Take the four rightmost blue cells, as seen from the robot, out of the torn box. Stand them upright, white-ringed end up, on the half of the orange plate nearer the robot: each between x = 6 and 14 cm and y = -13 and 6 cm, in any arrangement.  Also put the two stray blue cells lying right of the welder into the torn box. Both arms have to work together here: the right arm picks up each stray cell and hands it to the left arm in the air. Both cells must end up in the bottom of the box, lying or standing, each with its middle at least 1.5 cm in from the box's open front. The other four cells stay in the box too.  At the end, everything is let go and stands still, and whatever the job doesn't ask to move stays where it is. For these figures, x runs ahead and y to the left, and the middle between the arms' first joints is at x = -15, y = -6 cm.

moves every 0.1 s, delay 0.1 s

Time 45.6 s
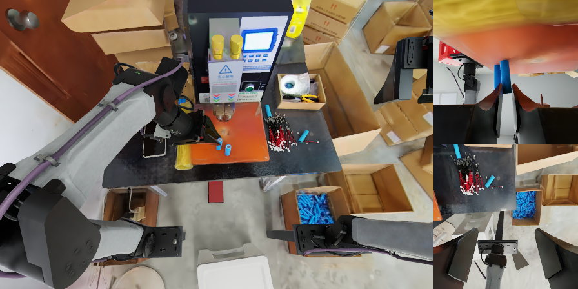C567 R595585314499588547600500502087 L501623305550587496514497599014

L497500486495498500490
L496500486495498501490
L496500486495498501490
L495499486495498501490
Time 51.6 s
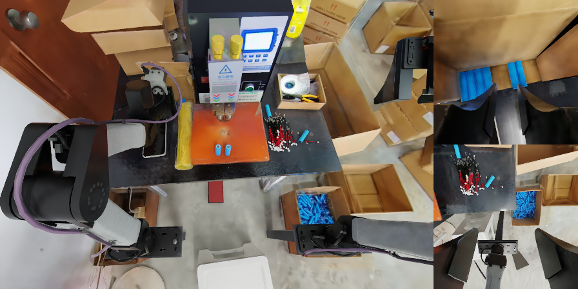C567 R595585314499588547600500502087 L461648356520546586598488484031

L508498508505503498500
L508500506504503498500
L508502505503503498500
L507502505503503498500
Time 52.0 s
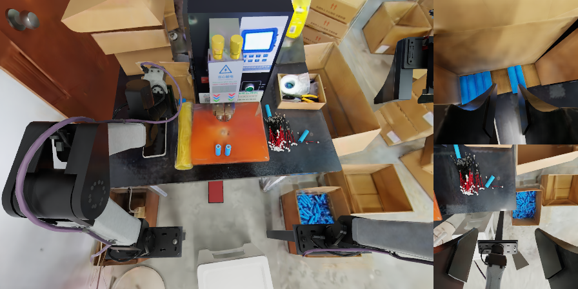C567 R595585314499588547600500502087 L461647357520544588598488483031

L507502504502503498500
L505499503502502499500
L503497502
L501498502
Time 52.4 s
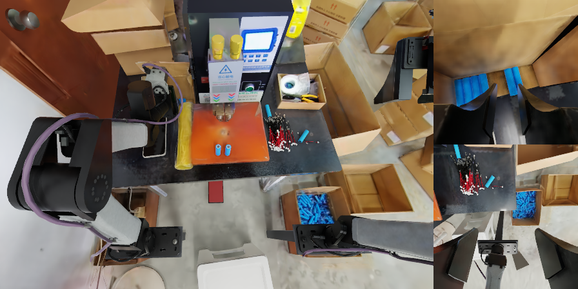C567 R595585314499588547600500502087 L463648358523542588597486481031

hold
hold
hold
hold
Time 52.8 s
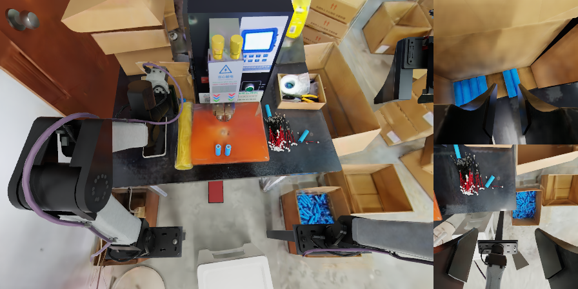C567 R595585314499588547600500502087 L463648358524541588597486480031

hold
L501505503499500500489
L504509506498500500489
L505512510498501500492
L506509514499501500500
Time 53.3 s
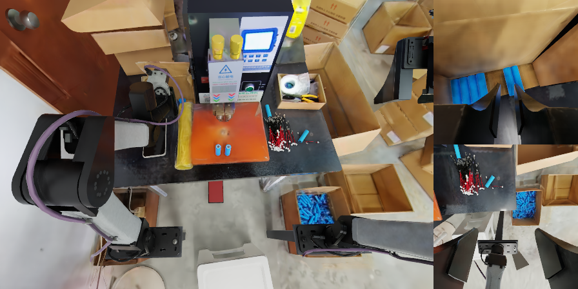C567 R595585314499588547600500502087 L464653357524545586597486480020

L504503515500500500500
L502502512
L500503508
L499503506499499501500
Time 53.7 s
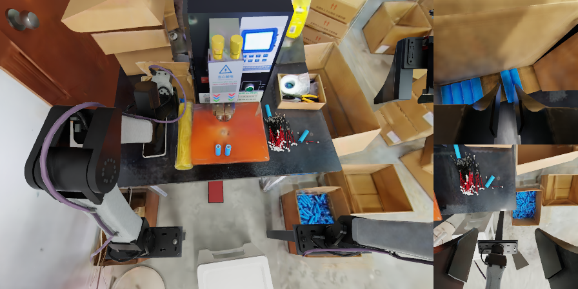C567 R595585314499588547600500502087 L465654360525545586597485480020

L496503503
L494502501
L492503499498498501500
L492504498498498501500
L492505496497498501500
L491506495497498501500
L492506495497498501500
L492506495497498501500
L492506495497498502500
L492506495497498502500
L492506495497498501500
L492506495497498501500
L493506495497498501500
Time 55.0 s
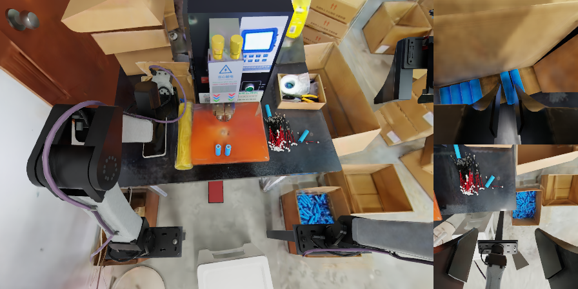C567 R595585314499588547600500502087 L465655360525545586597484480020

L495505496497498501500
L499502498
hold
hold
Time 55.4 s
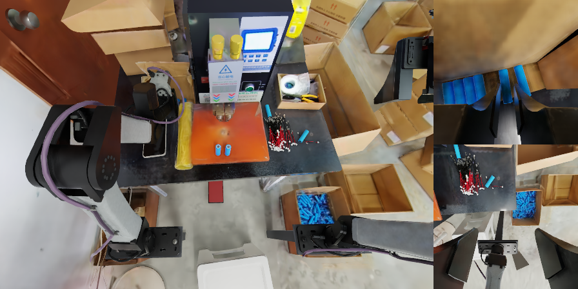C567 R595585314499588547600500502087 L464656360525546585597484481020

hold
L500501499499499501480
L500501499499499501480
L501500499499500501487
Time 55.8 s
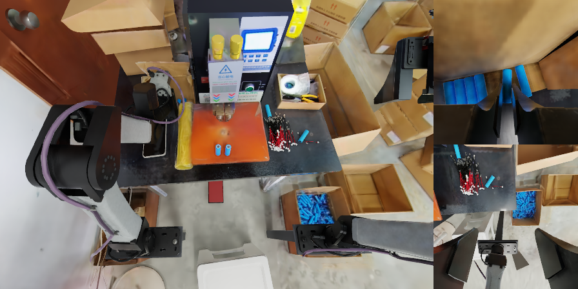C567 R595585314499588547600500502087 L463656360524547585597484481014

L500500499499500501487
L499500499499500501487
hold
hold
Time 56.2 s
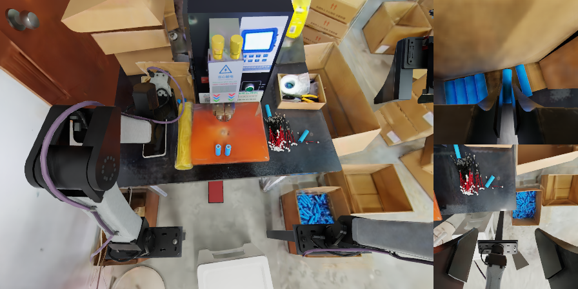C567 R595585314499588547600500502087 L463656359524547585597485482013

L499497498
L499495496
L497494486497499501490
L495493477494499501490
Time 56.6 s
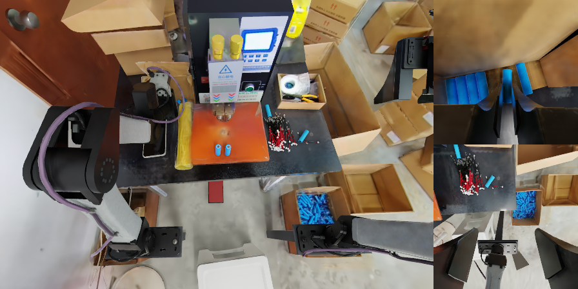C567 R595585314499588547600500502087 L463656358523549584597485482013

L488484460484497503490
L482474449476496505490
L478459441472490507490
L477448440471485508490
